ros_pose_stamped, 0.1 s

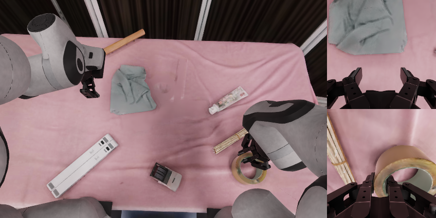R 240 -292 41, -12 29 -95, -91 -42 -1, 18. L 452 257 106, 1 -14 -99, -100 -5 0, 70. Camera 90 1 853, 36 1 -93, 6 -100 1
right_pose: {position: {x: 0.2403, y: -0.2924, z: 0.0414}, orientation: {x: -0.833, y: 0.530, z: 0.131, w: 0.088}}
right_gripper: {position: 0.0183}
left_pose: {position: {x: 0.4523, y: 0.2573, z: 0.1056}, orientation: {x: 0.723, y: -0.687, z: 0.051, w: 0.050}}
left_gripper: {position: 0.0699}

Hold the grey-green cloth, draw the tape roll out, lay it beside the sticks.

right_pose: {position: {x: 0.2404, y: -0.2923, z: 0.0413}, orientation: {x: -0.833, y: 0.530, z: 0.131, w: 0.088}}
right_gripper: {position: 0.0002}
